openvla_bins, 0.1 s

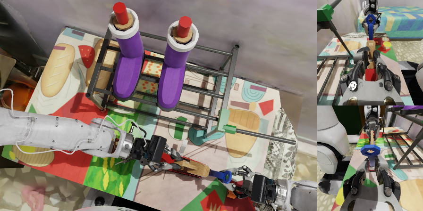R 187 211 776, -95 -23 21, 28 -92 27, 18. L 58 171 776, 94 31 11, -29 93 -21, 11. Camera 960, 0 -22 -98

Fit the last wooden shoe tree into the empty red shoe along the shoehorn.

128 128 128 128 128 129 0 130 129 129 131 117 131 0
